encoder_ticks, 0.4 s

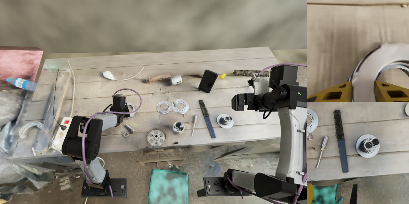R joints -12 76 97 -84 -5 -11, 270 -332 312, 46 0 -89, 0 -100 0, 94. L joints -11 103 47 5 -12 -15, 413 243 31, 64 9 -76, 14 -99 1, 21. Camera -83 47 898, 53 1 -85, -1 -100 -1
1911,2917,3152,1092,1987,1926,94,1919,3221,2584,2103,1909,1878,21

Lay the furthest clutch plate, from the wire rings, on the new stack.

1911,2917,3152,1092,1987,1926,94,1919,3221,2584,2104,1909,1878,36
